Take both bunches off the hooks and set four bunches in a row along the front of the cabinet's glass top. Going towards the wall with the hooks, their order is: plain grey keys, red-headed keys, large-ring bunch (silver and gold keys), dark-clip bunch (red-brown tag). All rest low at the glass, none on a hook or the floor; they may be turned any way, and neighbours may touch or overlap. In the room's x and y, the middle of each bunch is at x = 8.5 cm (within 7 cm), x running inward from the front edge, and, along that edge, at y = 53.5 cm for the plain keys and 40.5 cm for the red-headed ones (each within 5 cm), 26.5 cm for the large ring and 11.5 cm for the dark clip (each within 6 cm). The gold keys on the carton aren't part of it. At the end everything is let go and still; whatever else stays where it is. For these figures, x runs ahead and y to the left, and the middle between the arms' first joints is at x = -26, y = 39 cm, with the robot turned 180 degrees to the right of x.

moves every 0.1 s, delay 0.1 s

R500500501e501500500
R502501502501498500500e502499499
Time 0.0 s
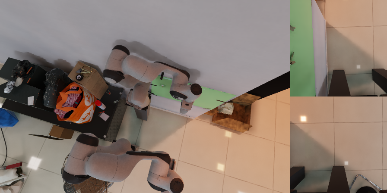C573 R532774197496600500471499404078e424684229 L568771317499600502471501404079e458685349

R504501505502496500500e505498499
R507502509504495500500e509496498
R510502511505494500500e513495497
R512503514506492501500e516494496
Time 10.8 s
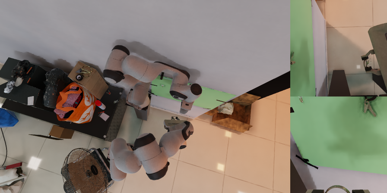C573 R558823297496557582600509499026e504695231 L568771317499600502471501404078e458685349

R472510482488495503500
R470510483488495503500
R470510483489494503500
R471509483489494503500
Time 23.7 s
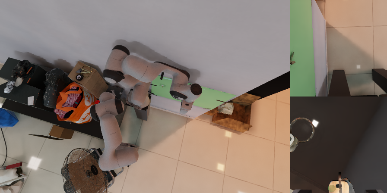C573 R414890349500600499478501598050e434742298 L568771317499600502471501404078e458685349

R500506501
R500506501
R500505501
R500504500
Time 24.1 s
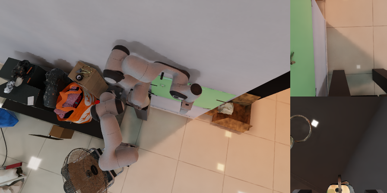C573 R414891349500600499478501598050e434744298 L568771317499600502471501404078e458685349

R500503501
R500503501
R500503501
R500504500
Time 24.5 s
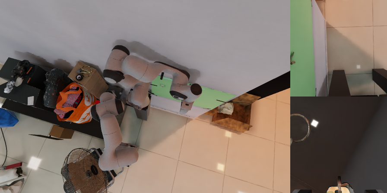C573 R414892349500600499478501598050e434744298 L568771317499600502471501404078e458685349

R500504500
R500505500
R500505500
R500505500
R500505500
R500505500
R500505500
R500505500
R500505500
R500505500
R500505500
R500505500
R500505500
R500505500
R500505500
R500505500
R500501500
R500496500
R500497500501500500495
R500497500500500500495
R501500499500500500494
R501501499500500500494
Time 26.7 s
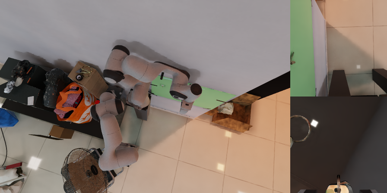C573 R414891349500600499478500598041e434744298 L568771317499600502471501404078e458685349

R500501500500500500494
R500501500500500500494
R500501500500500500494
R500500500500500500494
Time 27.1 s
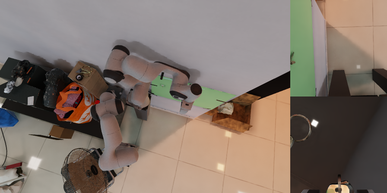C573 R415891349500600499478501598027e434744298 L568771317499600502471501404078e458685349

R500500500500500500494
R500500500501500500494
R500500500500499500494
R500500500500500500495
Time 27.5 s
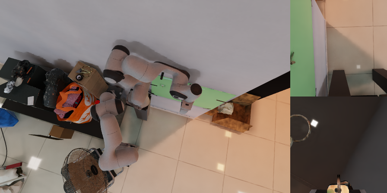C573 R415891349500600500478500598020e434744298 L568771317499600502471501404078e458685349

R500500500500500500495
R500500500500500500507
hold
hold
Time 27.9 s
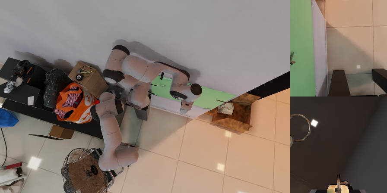C573 R415891349500600500478500598020e434743298 L568771317499600502471501404078e458685349

hold
R500494500
R500488500
R499476496500501500500
R499469493500502500500
R496476480500507500500
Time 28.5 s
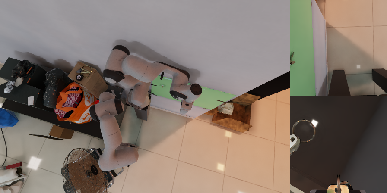C573 R414885349500600500478500598020e434739297 L568771317499600502471501404078e458685349

R494488470500511500500
R492499464500512500500
R493499467501512499500
R493496469500511499500
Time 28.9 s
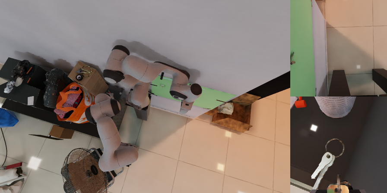C573 R412881337500600499494501600020e430731293 L568771317499600502471501404078e458685349

R492496468500511500500
R491497468501510500500
R490498469501508500500
R488498469500507500500
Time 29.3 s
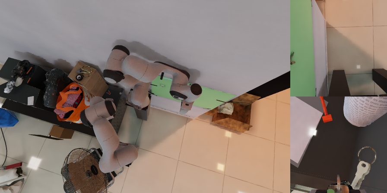C573 R408881324500600499508501600020e423729289 L568771317499600502471501404078e458685349

R487498469500507500500
R488498470501506500500
R488498470501505500500
R485498470501505500500
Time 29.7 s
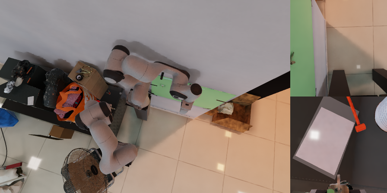C573 R403881311500600499517500598020e417727285 L568771317499600502471501404078e458685349

R485498471500504500500
R485499471500503500500
R485499470500504500500
R485499471501504500500
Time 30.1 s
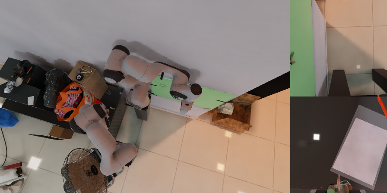C573 R396881298500600499523501597020e410727280 L568771317499600502471501404078e458685349

R485500470501503500500
R485500471501503500500
R485501471500504500500
R485500471500504500500
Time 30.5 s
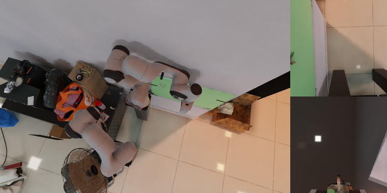C573 R390881285500600500527500596020e403728274 L568771317499600502471501404078e458685349

R485500471500504500500
R486502472501503500500
R488504476501503500500e489509493
R492504485e494509498
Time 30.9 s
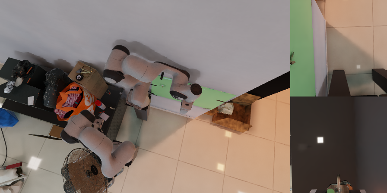C573 R383881273500600500532500595020e397729269 L568771317499600502471501404078e458685349

R495509493
R498513499
R500515498
R498511499
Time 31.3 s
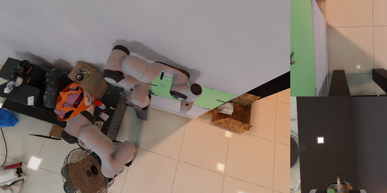C573 R382885270501600500533500595020e394733269 L568771317499600502471501404078e458685349

R498507500
R499506501
R500508501
R499506501
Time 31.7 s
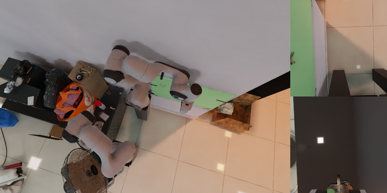C573 R381888269500600500533500595020e394737270 L568771317499600502471501404078e458685349

R500505501
R500504501e503507506
R500504501e503507507
R499503501
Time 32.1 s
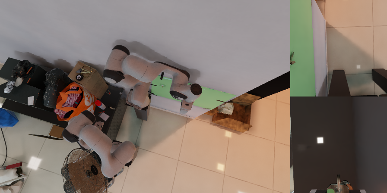C573 R382890270500600500533500595020e393739271 L568771317499600502471501404078e458685349

R499501501500501500527
R500500500500500500527
R500500500500500500518
hold
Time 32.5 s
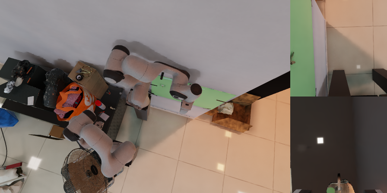C573 R381891270500600500533500594048e394740272 L568771317499600502471501404078e458685349

hold
hold
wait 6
R500486501
R501472502
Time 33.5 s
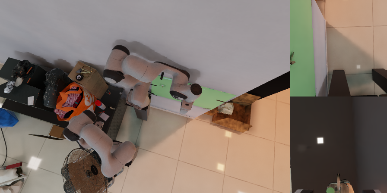C573 R381890270500600500533500594045e395739272 L568771317499600502471501404078e458685349

R507469512
R513479521
R518494529499499500500
R518499530
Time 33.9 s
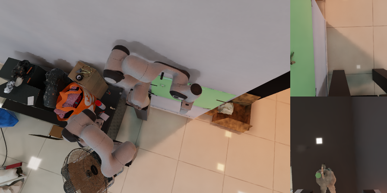C573 R384881276500600500533500594045e399730272 L568771317499600502471501404078e458685349

R516498529499499501500
R515498529e520497516
R514498529499499501500
R514498530
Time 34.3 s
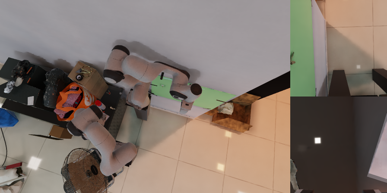C573 R392880289499600500532501595045e407728279 L568771317499600502471501404078e458685349

R515498529499498501500
R516498529
R515498530499499501500
R515498530
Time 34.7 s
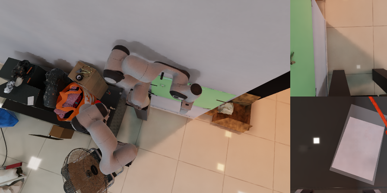C573 R398880301498600499530502595045e414727283 L568771317499600502471501404078e458685349

R515498530499499501500
R514498530499498501500
R512499531498498502500
R513498531498498502500
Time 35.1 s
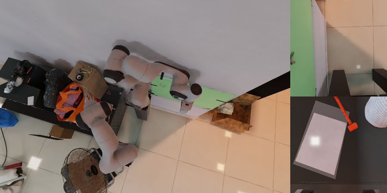C573 R404879314496600498529503596045e419727286 L568771317499600502471501404078e458685349

R512498532498498502500
R510499531
R508499531498498501500
R508500532498497502500
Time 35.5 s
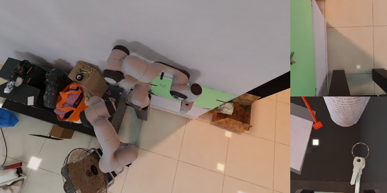C573 R409878327494600496527506596045e425727289 L568771317499600502471501404078e458685349

R508501533497497503500
R508501534497498503500
R505501533497498502500
R502500533497498502500
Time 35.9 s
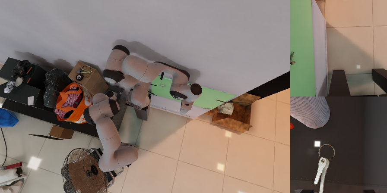C573 R413878341490599492523510597045e430730292 L568771317499600502471501404078e458685349

R498501533497499504500
R495502534496500505500
R489503529496502506500e503517507
R485502522497503505500e498515504
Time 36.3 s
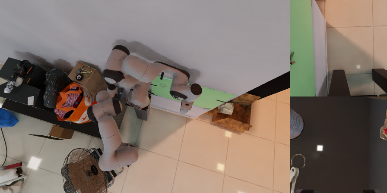C573 R412878355483598488523516596045e433735295 L568771317499600502471501404078e458685349

R485502516498502504500
R494502508
R495501507499502502500
R493500506499502502500
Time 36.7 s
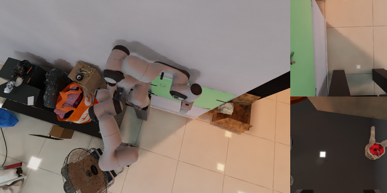C573 R407879361478597486524519595045e433740296 L568771317499600502471501404078e458685349

R490500507499502502500
R493502506498502502500
R495502504
R494501504499501502500
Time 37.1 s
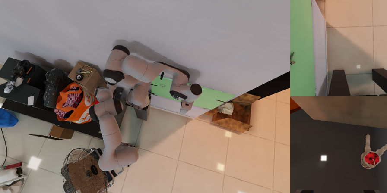C573 R404879363475596486526521594045e433742297 L568771317499600502471501404078e458685349

R494500505
R494500505499501501500
R497501503
hold
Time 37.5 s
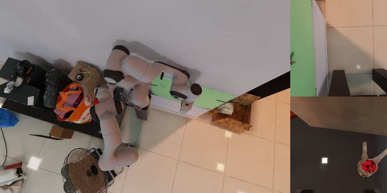C573 R402879365473595485527522594045e433743298 L568771317499600502471501404078e458685349

hold
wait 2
R490502504504497506495
R480505508509494511495
R485506507507496509495
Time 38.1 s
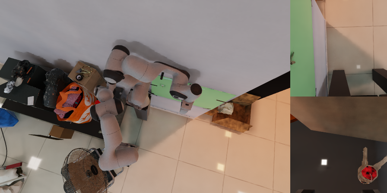C573 R399880366468594488523520595039e434745298 L568771317499600502471501404078e458685349

R493511504504498505500
R492511504503497504500
R490513505504498505500
R496511503502499503500
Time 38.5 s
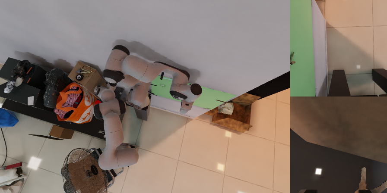C573 R394884368461592493517515597039e437750300 L568771317499600502471501404078e458685349

R499507502
R499505501
R499507500
R500507500
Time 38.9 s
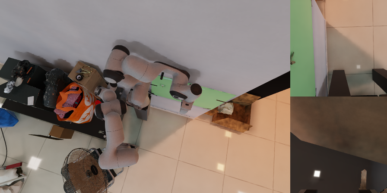C573 R394887368459591493517515598039e438753300 L568771317499600502471501404078e458685349

R500505501
R500503501
R500503501
R500503501
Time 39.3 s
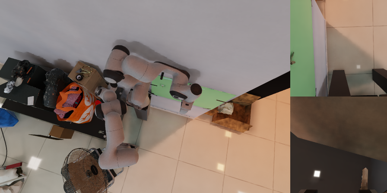C573 R394889368459591493517515598039e438755300 L568771317499600502471501404078e458685349

R499502501
R499502500
R500503500
R500504500
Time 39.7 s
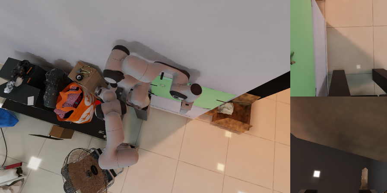C573 R394889369459591494517514598039e438756300 L568771317499600502471501404078e458685349

R500504500
R500504499
R501504499
R501504499
R501504499
R501504498
R501504498
R501504498
R501504499
R501504499
R501504498
R501504498
R501504498
R501504499
R503504498
R504503497
R509503495
R513503493
R515503492500499499500
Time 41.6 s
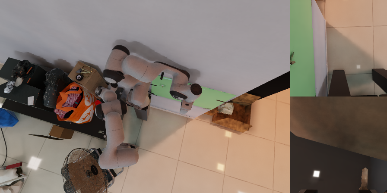C573 R395889369459591494516514598039e439756300 L568771317499600502471501404078e458685349

R514503492500499498500
R512503492499500497500
R512503491499500497500
R512503490499499497500
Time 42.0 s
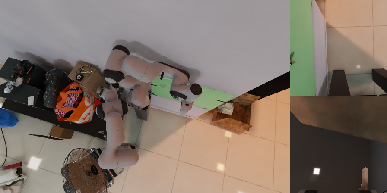C573 R400889366461592493516514598039e440753301 L568771317499600502471501404078e458685349

R512504490499499497500
R512504489499499497500
R512504489500500496500
R512504488500500496500
